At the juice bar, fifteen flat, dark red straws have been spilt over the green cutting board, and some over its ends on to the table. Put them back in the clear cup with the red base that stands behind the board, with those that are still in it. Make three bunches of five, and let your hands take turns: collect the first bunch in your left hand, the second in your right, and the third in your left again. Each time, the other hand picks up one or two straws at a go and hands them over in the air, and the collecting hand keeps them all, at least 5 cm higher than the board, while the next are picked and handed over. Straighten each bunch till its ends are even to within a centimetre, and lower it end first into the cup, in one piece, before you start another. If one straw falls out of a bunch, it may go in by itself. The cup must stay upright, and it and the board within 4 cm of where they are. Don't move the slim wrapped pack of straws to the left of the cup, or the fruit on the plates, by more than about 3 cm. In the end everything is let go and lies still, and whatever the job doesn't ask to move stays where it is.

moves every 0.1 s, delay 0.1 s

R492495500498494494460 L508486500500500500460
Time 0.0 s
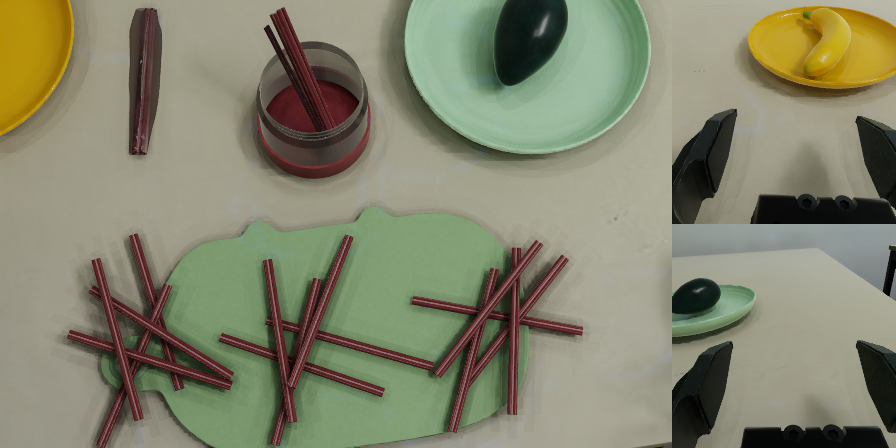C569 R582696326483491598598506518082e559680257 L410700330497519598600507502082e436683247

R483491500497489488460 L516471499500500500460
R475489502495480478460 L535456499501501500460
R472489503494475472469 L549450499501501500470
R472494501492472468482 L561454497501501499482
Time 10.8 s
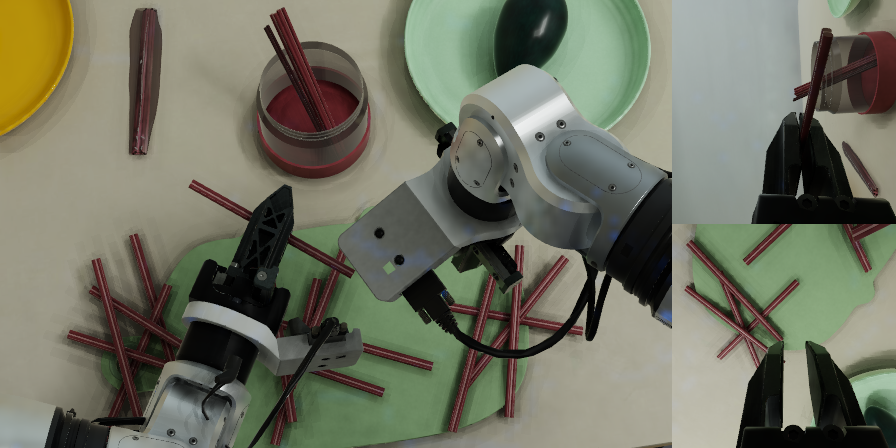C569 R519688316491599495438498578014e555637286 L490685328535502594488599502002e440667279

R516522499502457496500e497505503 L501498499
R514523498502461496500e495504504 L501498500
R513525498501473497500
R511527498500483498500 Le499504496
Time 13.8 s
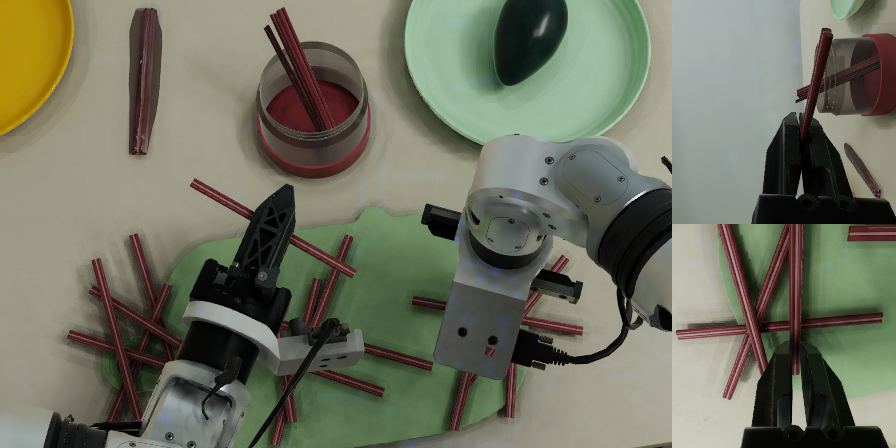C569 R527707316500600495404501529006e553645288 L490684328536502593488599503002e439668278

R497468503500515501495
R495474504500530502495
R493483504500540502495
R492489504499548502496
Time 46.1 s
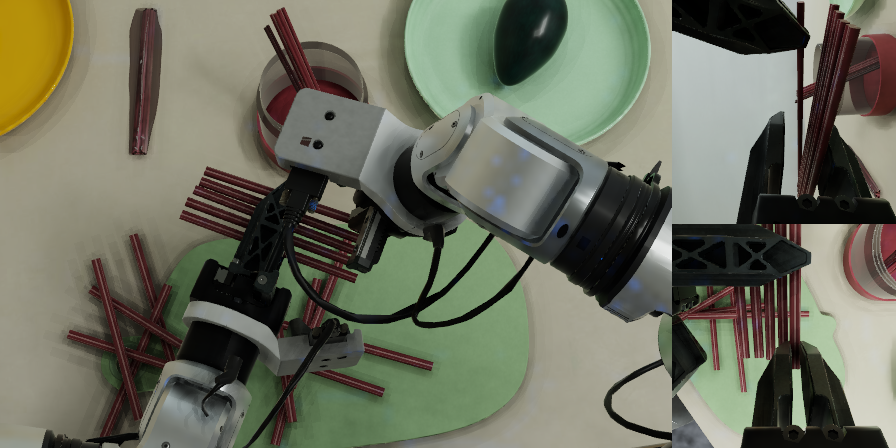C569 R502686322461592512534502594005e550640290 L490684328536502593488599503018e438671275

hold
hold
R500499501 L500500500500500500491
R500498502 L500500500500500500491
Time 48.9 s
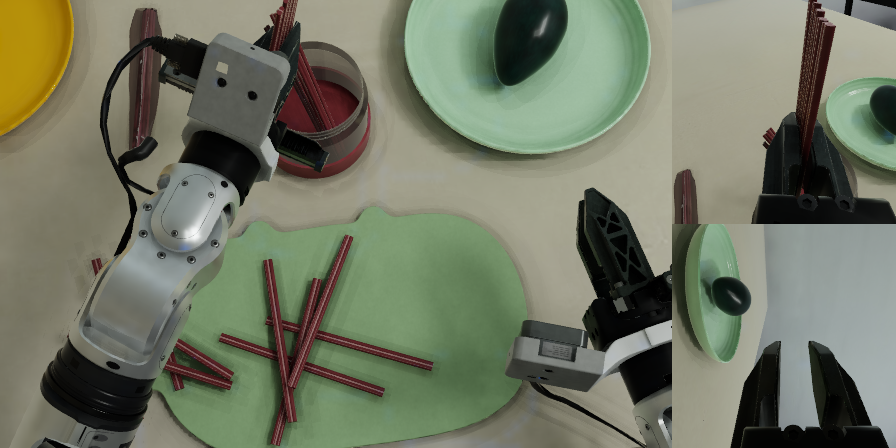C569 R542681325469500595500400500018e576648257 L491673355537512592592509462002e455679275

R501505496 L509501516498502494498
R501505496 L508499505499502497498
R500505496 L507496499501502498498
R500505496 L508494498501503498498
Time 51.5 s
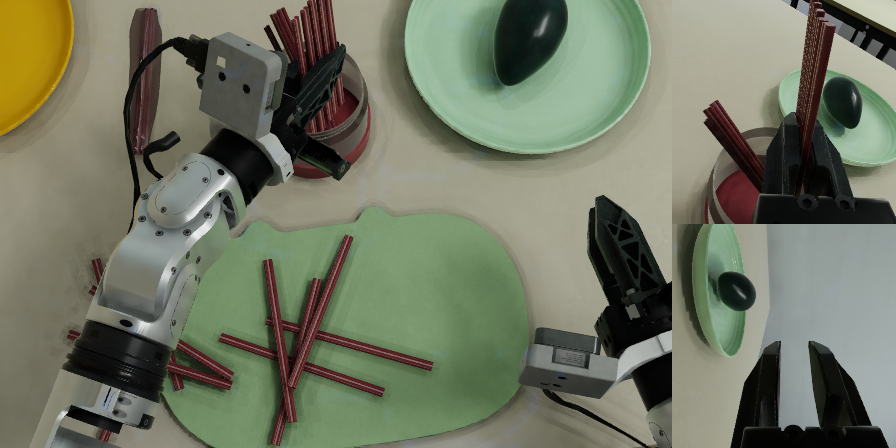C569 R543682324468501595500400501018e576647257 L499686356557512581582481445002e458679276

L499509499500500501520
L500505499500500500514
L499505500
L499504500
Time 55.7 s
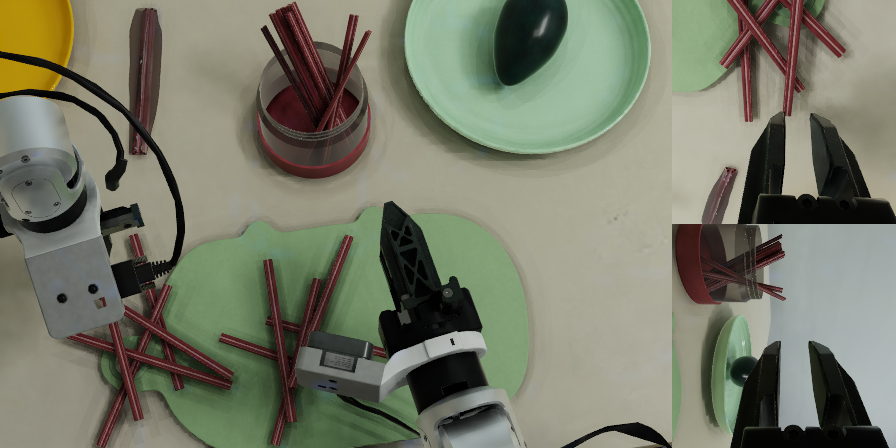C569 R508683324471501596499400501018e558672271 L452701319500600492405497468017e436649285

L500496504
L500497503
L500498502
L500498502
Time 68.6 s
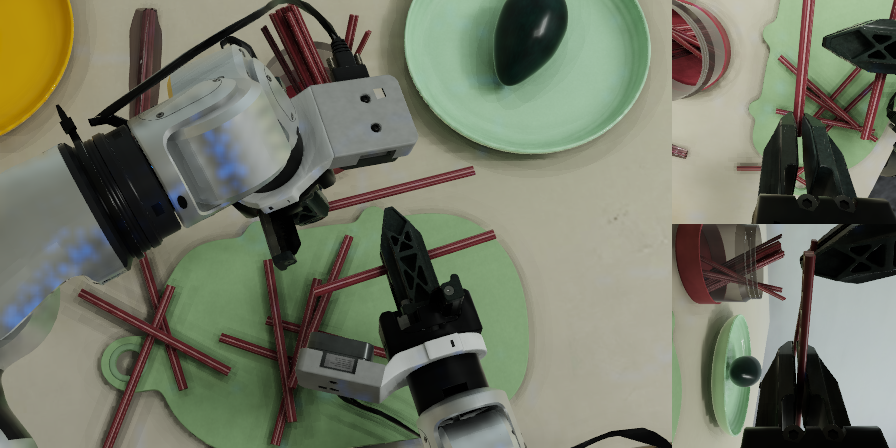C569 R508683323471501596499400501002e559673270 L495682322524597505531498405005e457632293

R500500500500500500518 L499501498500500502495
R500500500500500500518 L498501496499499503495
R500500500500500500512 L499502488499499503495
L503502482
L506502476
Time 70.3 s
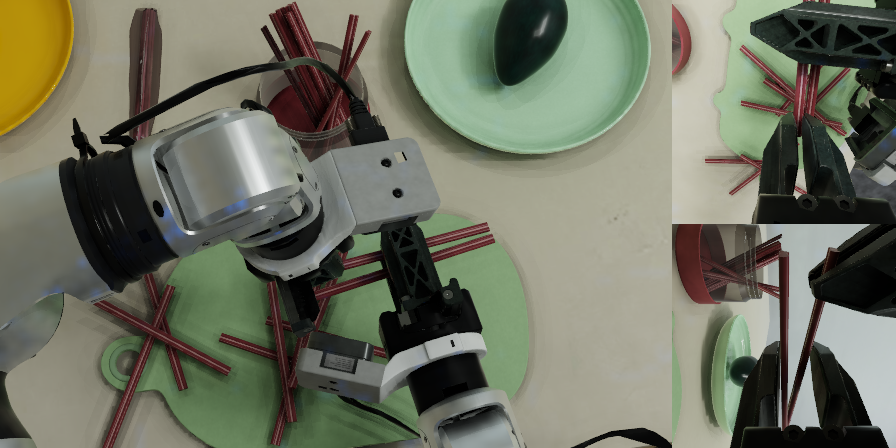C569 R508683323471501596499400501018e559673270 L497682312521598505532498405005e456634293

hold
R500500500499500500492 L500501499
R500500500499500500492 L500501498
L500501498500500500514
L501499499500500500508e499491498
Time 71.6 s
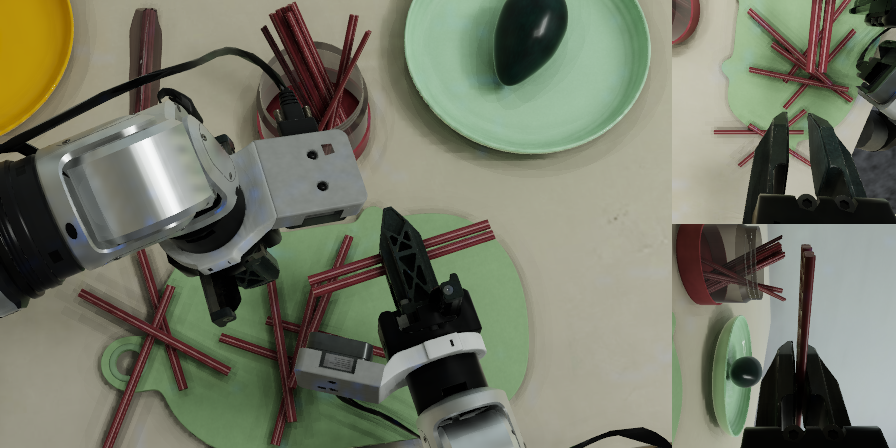C569 R507683323471501596500400501002e559673270 L485677311524597503527497404014e444627287

L444530506501542500500
Re500504495 L445532507501544501500
Re500504495 L449533508502540500500
R500498501 L451532511503536500500
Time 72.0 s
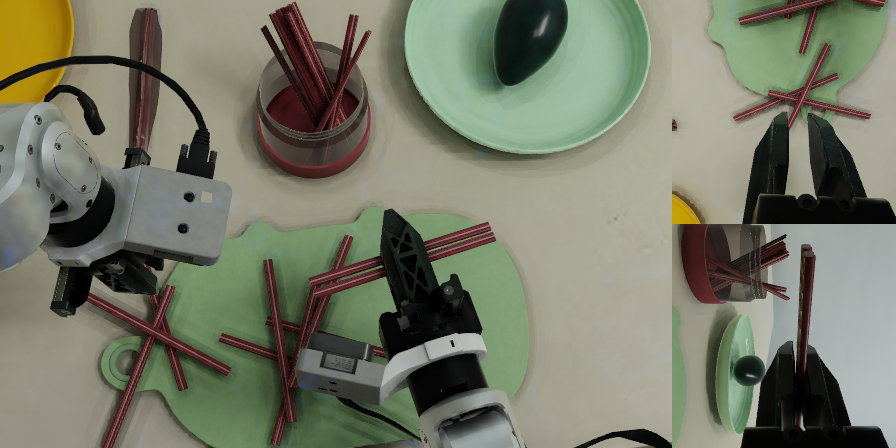C569 R508684323471502596499400502002e559674270 L466687312526596491482496402014e432630280

L462531509503524500500
L472529508503515500500
L485517505502506500500
L492507505
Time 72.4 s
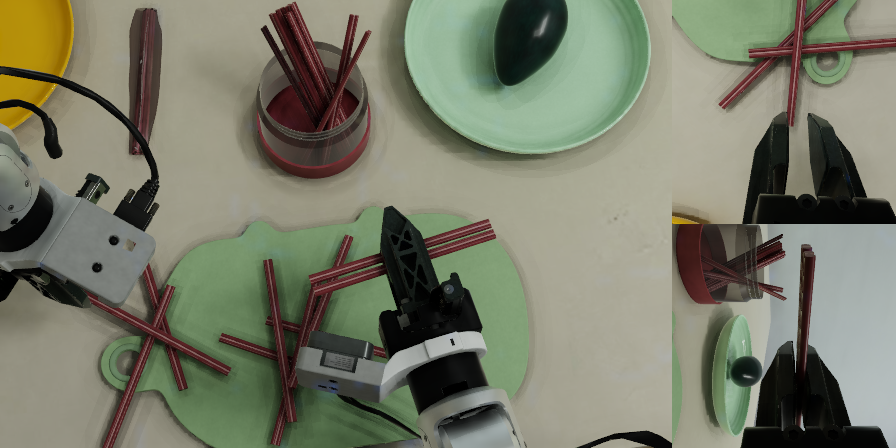C569 R508683324471501596499400501002e559674269 L454698313523596485455497411014e430638279

L495501504
L496501503
L496500502
L497500502
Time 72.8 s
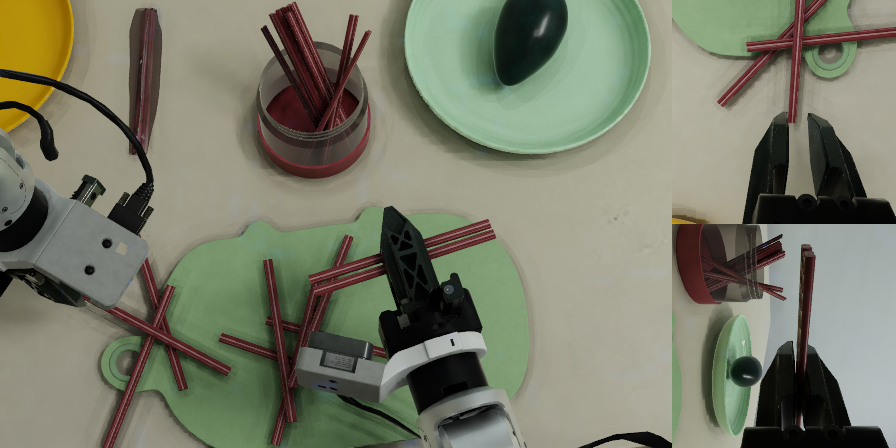C569 R508683324471501596499400501002e559674269 L453699314524596486453498412014e430639280

L497500502
L498500501
hold
hold
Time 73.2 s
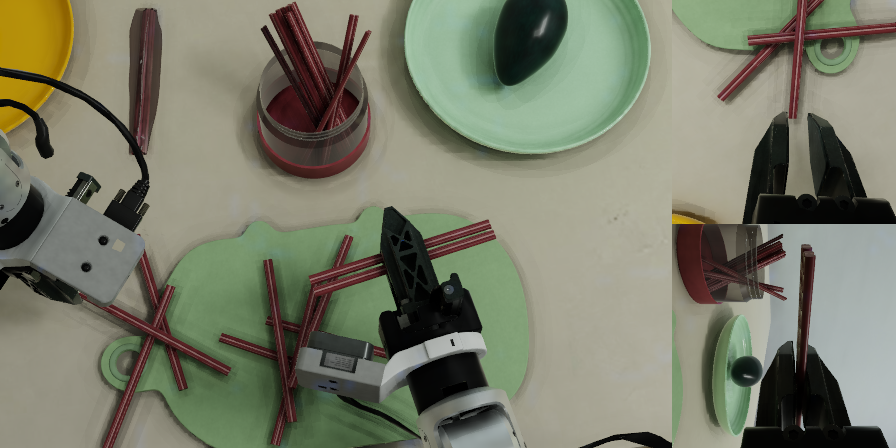C569 R508683324471501596499400501002e559674269 L453699314523596486454498411014e430639280

hold
L501506500500500500505
L502511500501501500505
L502515499
L502515500
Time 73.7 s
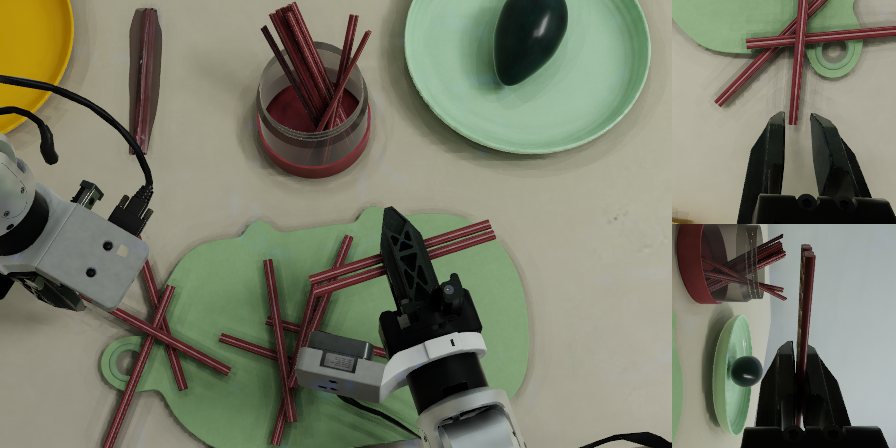C569 R508683324471501596499400501002e559674269 L453702314523596486454499411018e430640280

L502513501
L501510501
L499505501
L499502501
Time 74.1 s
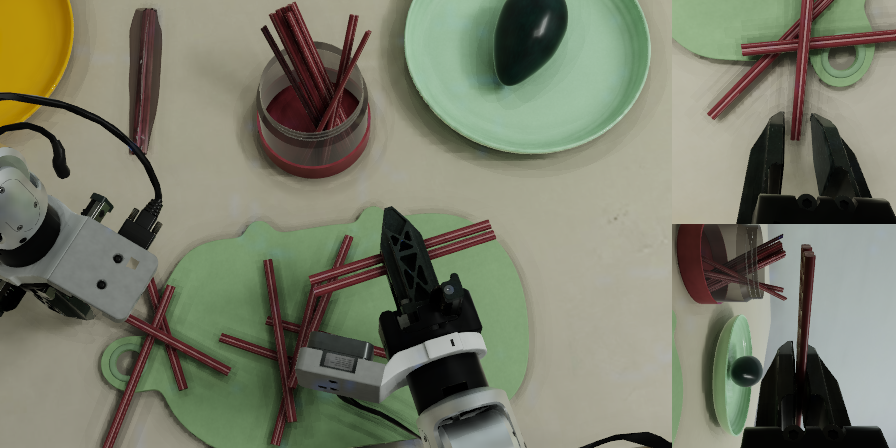C569 R508683324471501596499400501002e559674269 L454706314523596487454499411018e431642281

L500500501500500500482
L500501501500500500482
L500501500500500500493
L500501500500500500495
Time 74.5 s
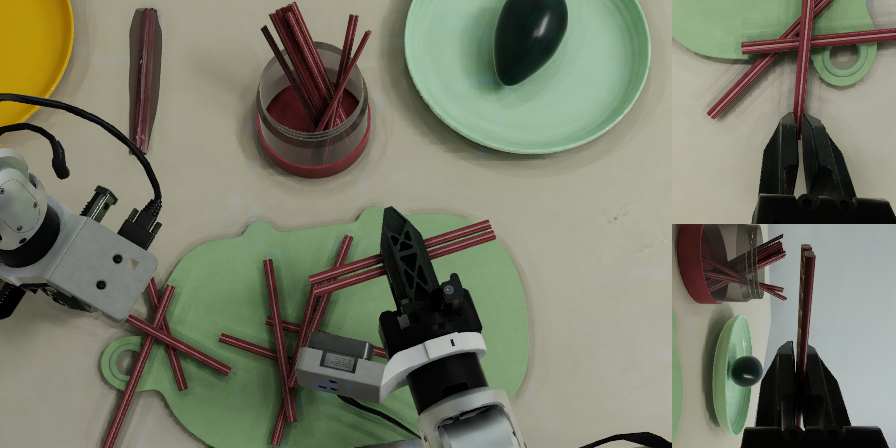C569 R508683324471501596499400501002e559674269 L454706314523596487454499411005e431642281

L500493500499500500495
L500485500499500500495
L510474504500496500495
L523466506500493499495
L535469507500480500495
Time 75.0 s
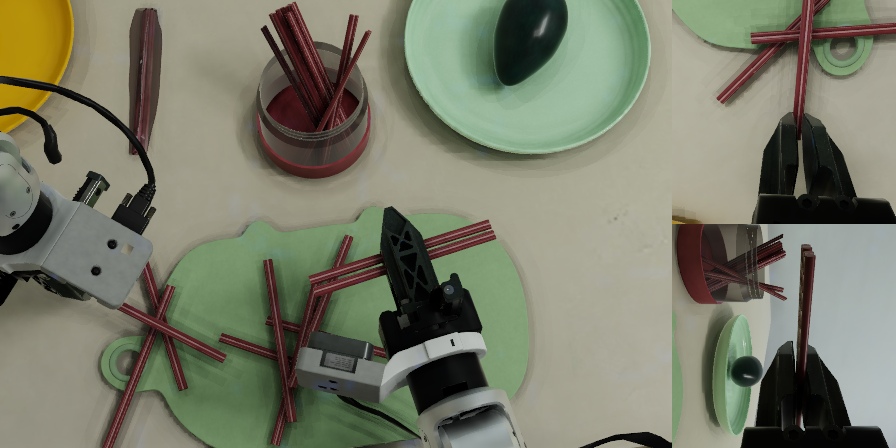C569 R508683324471501596499400501002e559674269 L454701315522597488457499410005e431639281

L538474508499468501495
L539480506498460501495
L537482506498457501495
L540482507498459502495
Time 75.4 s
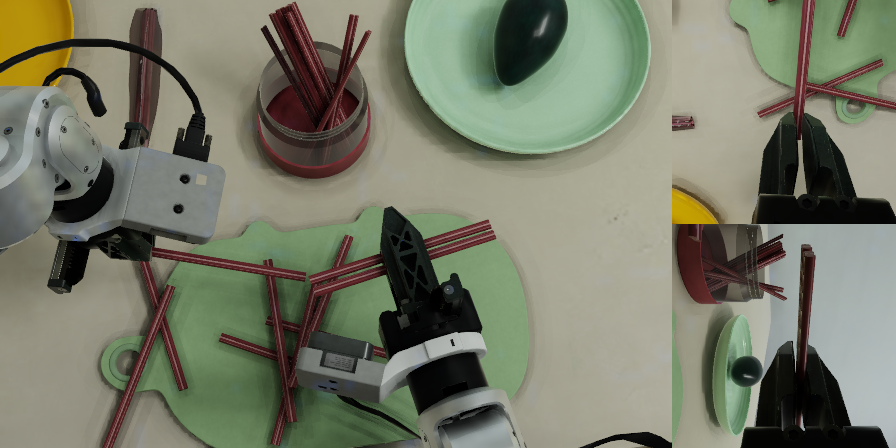C569 R508683324471501596499400501002e559674269 L467692319523597497492499400005e436634284

L545480508498462502495e538500520
L550479507499476501495e544501518
L548477509500486500495
L541481505501494500495
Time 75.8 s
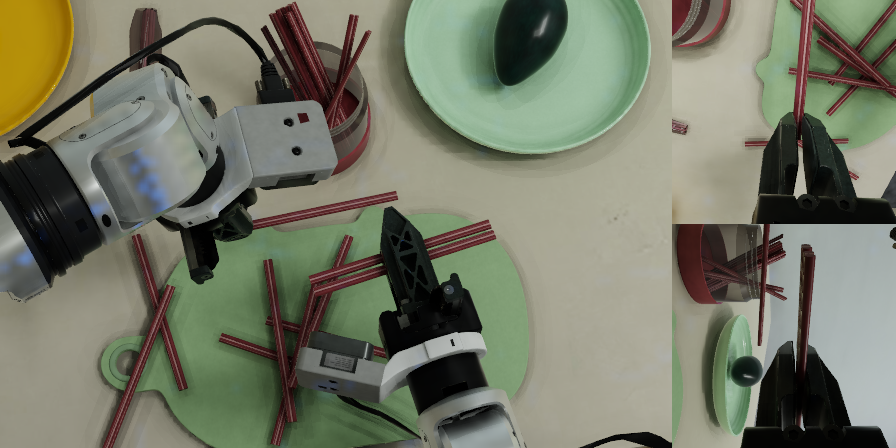C569 R508683324471501596499400501002e559674269 L484687321520598503527497404005e449633291

L534485501501496499495
L518491499500497499495
L508494501
L501495502
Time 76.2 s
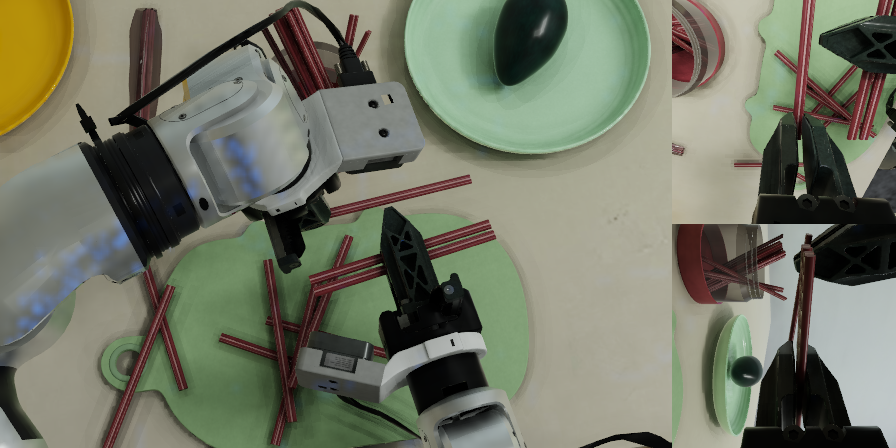C569 R508683324471501596499400501002e559674269 L495683322520598503531496405005e459632293

L502496501
L502496501
L502496501
L501497501
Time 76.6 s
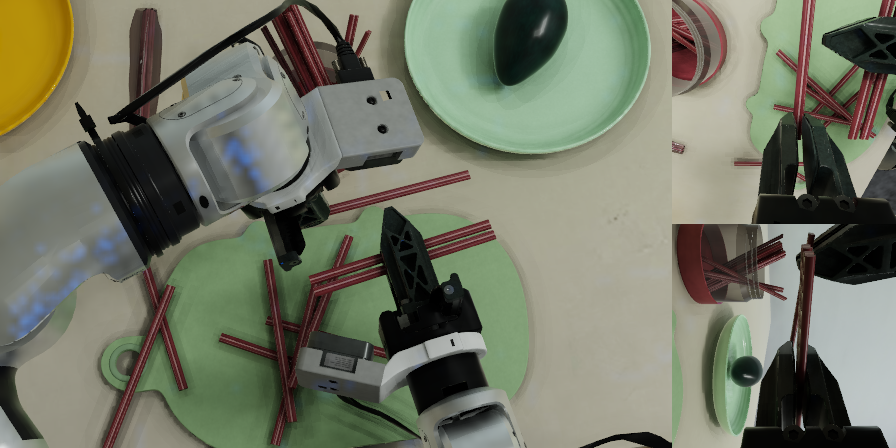C569 R508683324471501596499400501002e559674269 L495683322520598503532496405005e459632293

hold
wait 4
R500500500500500500518 L500501498500500502495
R500500500500500500518 L499502497499501504495
R500500500500500500512 L501502488499501503495
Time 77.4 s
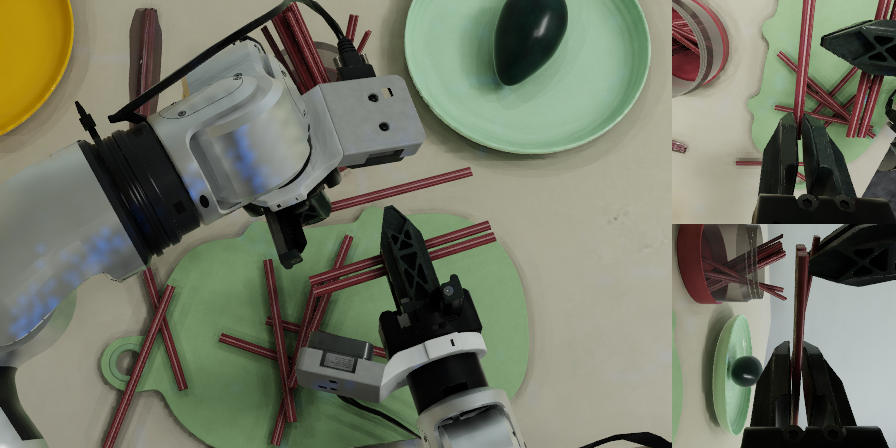C569 R508683324471501596499400501012e559674269 L495682322520598504531497405005e459631293

L503502480
L505501476
L506501476
L503501486
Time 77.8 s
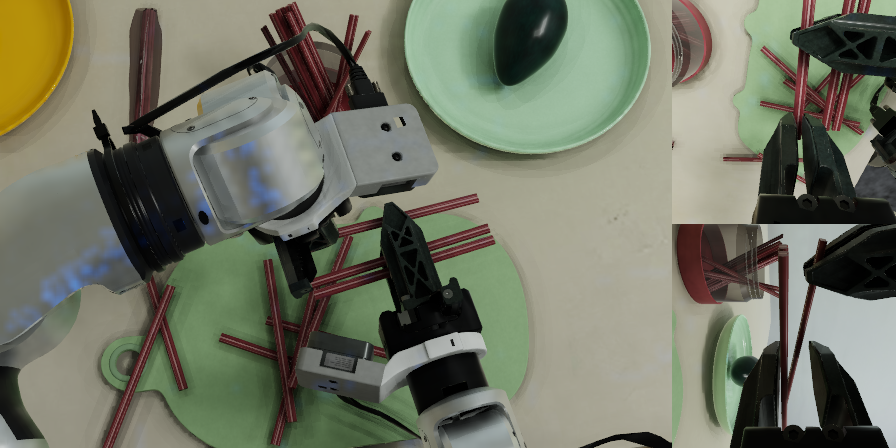C569 R508683324471501596499400501019e559674269 L496682317518598504532498405005e459632293

L502501492e500497499
L502501496e501495499
L501502496
L499503499
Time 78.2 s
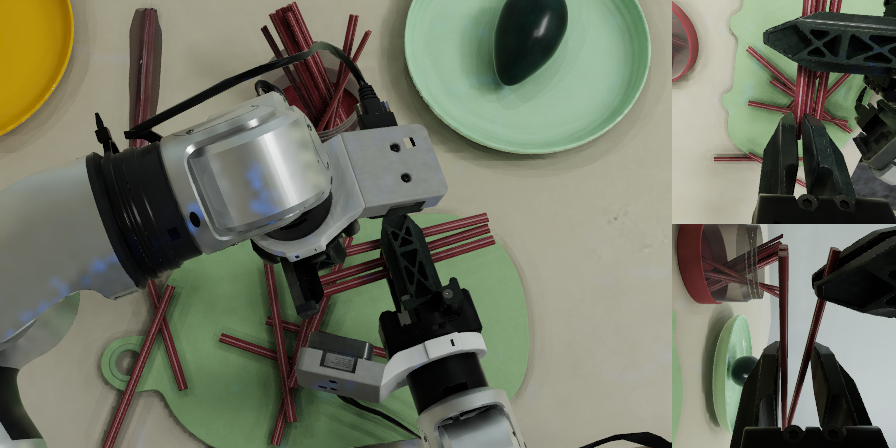C569 R508683324471501596499400501019e559674269 L497682314518598503530498405005e459632293

L499502499
L499502499
hold
hold
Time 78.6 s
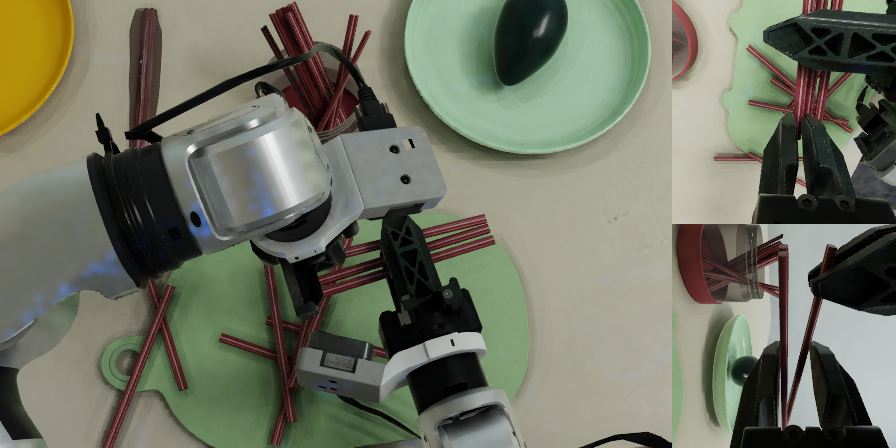C569 R508683324471501596499400501019e559674269 L497682314518598503530497405005e459632293

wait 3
R500500500500500500492 L499501501
R500500500500500500492 L499501501
R500500500500500500495 L499501501500500500514
L499500501500500500509
L499498501500500500505e500489497
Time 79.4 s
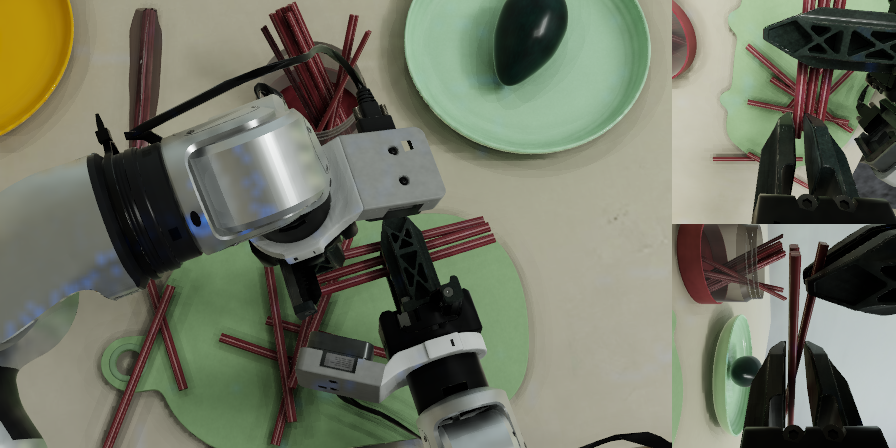C569 R508683324471501596499400501011e559674269 L497683314517598503531497405011e459632293

L499496500e500486497
R500500500500500500489 L494489498
R500500500500500500489 L487484495
L471488484
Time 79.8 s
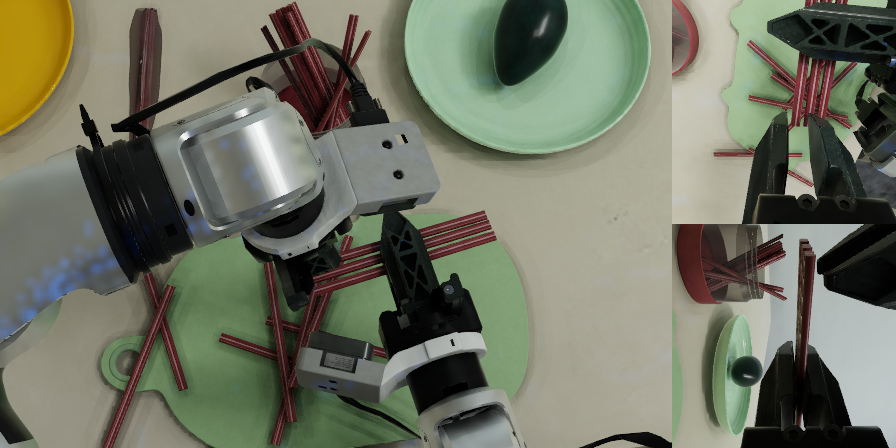C569 R508683324471501596499400501003e559674269 L495680314518598503532497405014e456628291

L460497471
L454511461501499496500e439505477
L454520456503497492500e432510463
L463525456504489480500
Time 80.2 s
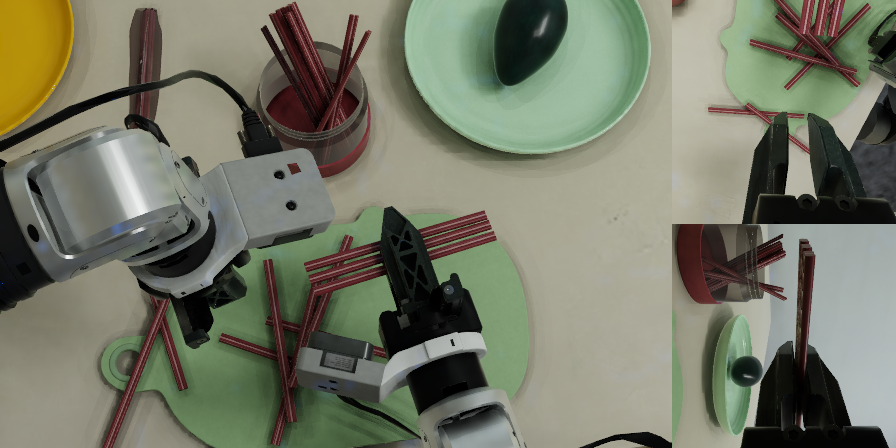C569 R508683324471501596499400501003e559674269 L476681305521597508540499408014e437629280

L472526460506484473500
L483519472512480467500
L489514480515480465500
L493511485519478472500
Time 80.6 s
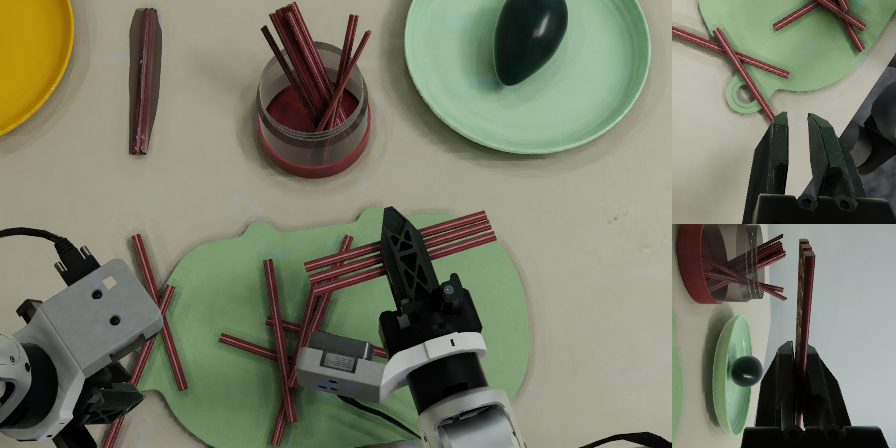C569 R508683324471501596499400501003e559674269 L463691293543587523563490423014e419633257

L494511487520475479500
L496511488519471489500
Re500503496 L493513489517467497500
Re500503495 L495513492512472500500
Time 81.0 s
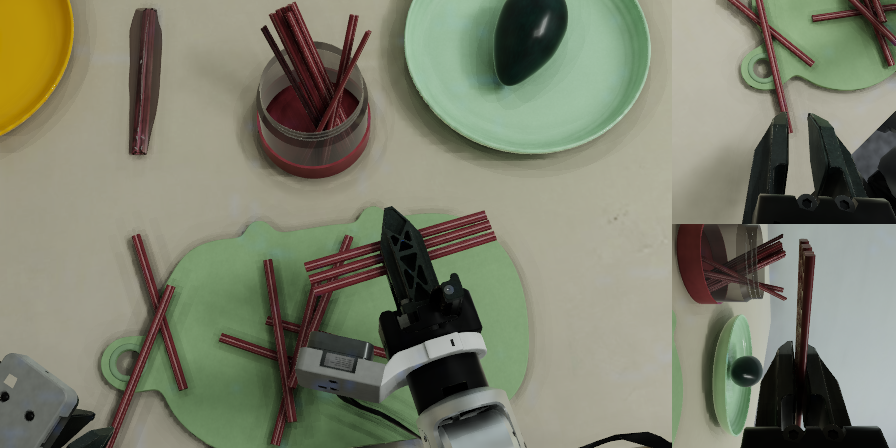C569 R508684324471502596499400501003e559674269 L457698289541570558584494447014e419630243

L498514494509478500500
L498508496505487500500
L497505495501494501500
L498501495
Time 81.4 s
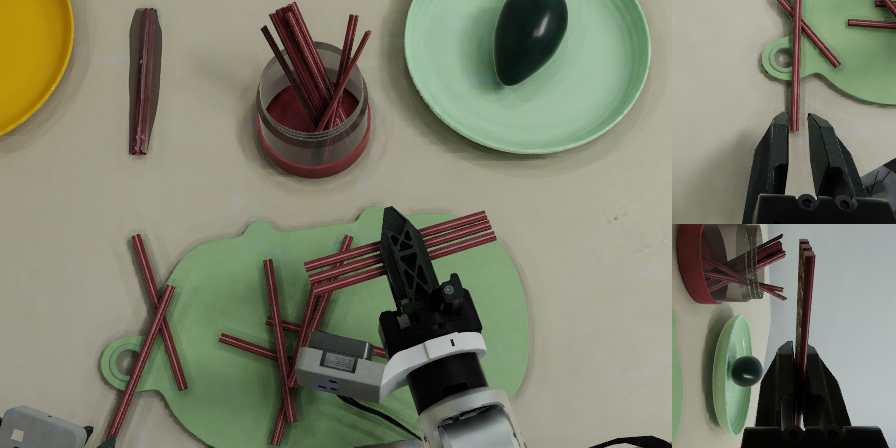C569 R508683324471501596500400501003e559675268 L457702288526563573594500467014e417639248

L502501494
L502501493
L503501493
L504501494
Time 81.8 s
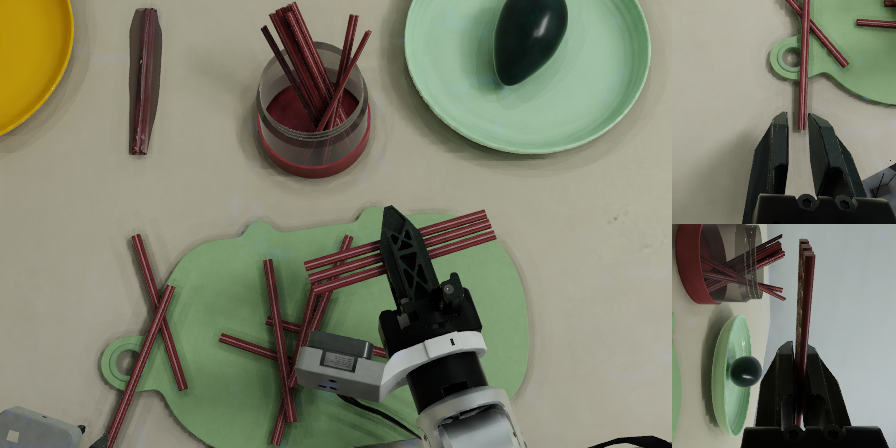C569 R508683324471501596499400501003e559675268 L456702288524563574595501468014e417639247

L504500497
L503500498
L502500499
hold
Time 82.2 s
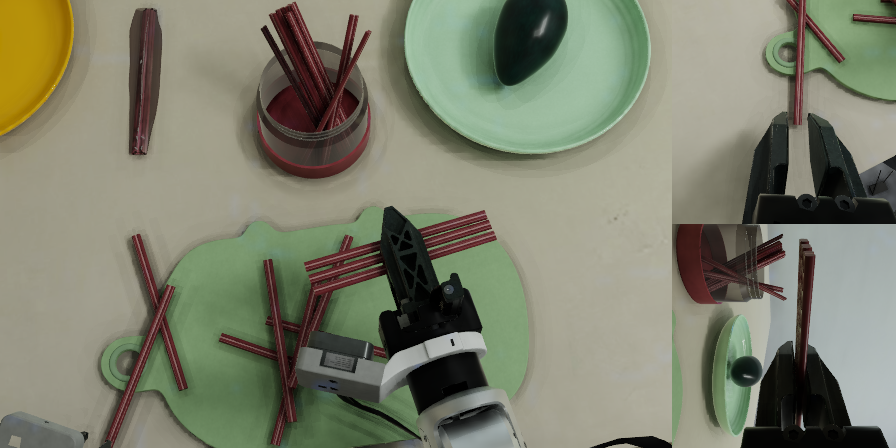C569 R508683324471501596499400501003e559675267 L457702287524564573595500468014e417639247

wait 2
L502504503500500499505
L503509507500500499505
L501513510
L497514513
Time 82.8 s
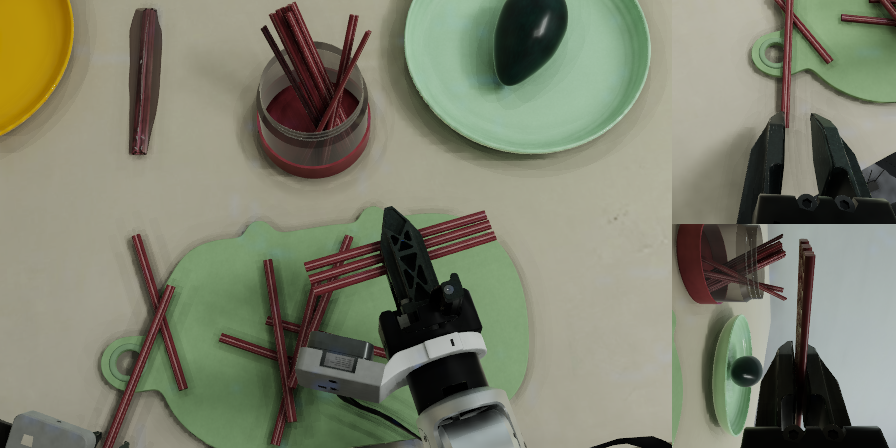C569 R508683324471501596499400501003e559675267 L459704288528564572594497467018e417641249

L496512511501499503500
L495510509501499503500
L495506506
L495502505
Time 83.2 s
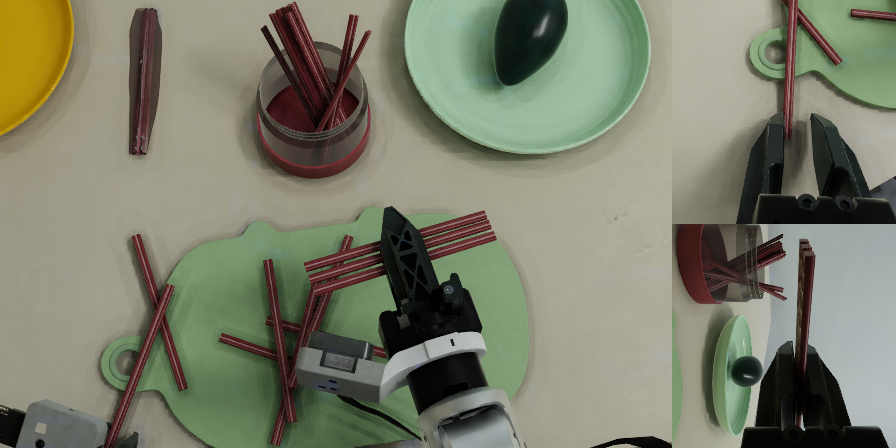C569 R508683324471501596499400501003e559675267 L460708290527564572594497467018e417645251

L495501504501500502481
L495501504501500502481
L495501504501499502493
L495501504501499502495
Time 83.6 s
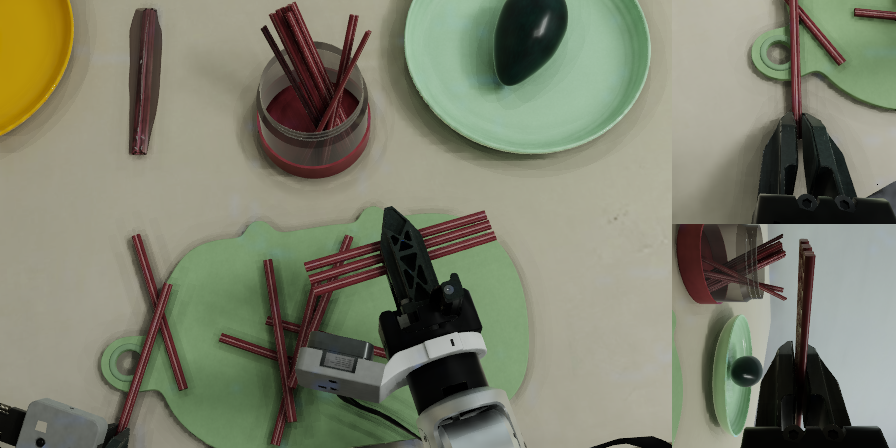C569 R508683324471501596499400501003e559675267 L459708290527564572594498467005e417645251

L496493503501499501495
L498485502501500501495
L510473510500502500495
L524465518499505498495
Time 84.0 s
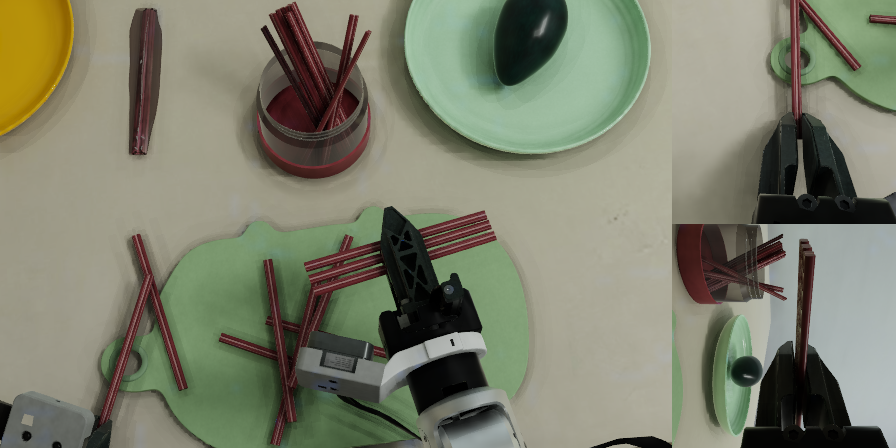C569 R508683324471501596499400501003e559675267 L457705292523564573595502468005e417643251

L535466527497515500495
L541471530494525502495
L543477531492533504495
L539482531491536505495
